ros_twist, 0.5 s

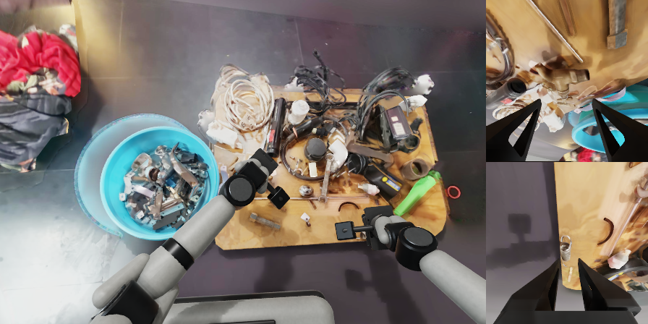R 342 -383 66, 1 -14 -99, 100 4 1, 31. L 503 -64 69, 20 5 -98, -69 72 -10, 84. Camera 262 -2 891, 33 -5 -94, -4 -100 4

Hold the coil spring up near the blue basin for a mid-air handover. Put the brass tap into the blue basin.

right_twist: {linear: {x: 0.001, y: -0.001, z: -0.060}, angular: {x: 0.00, y: 0.01, z: 0.00}}
right_gripper: {position: 0.033}
left_twist: {linear: {x: 0.009, y: 0.003, z: -0.067}, angular: {x: -0.01, y: 0.00, z: 0.00}}
left_gripper: {position: 0.085}
